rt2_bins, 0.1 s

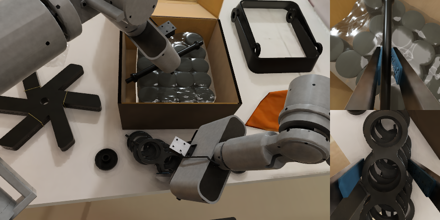R 377 44 33, 26 36 -90, 81 -59 -1, 68. L 613 30 112, 27 -46 -84, -86 -50 0, 13. Camera 209 141 580, 48 -16 -86, -13 -99 12

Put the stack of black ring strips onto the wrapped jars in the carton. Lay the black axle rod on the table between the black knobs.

0 127 128 134 128 128 128 180 128 128 134 128 128 128 255
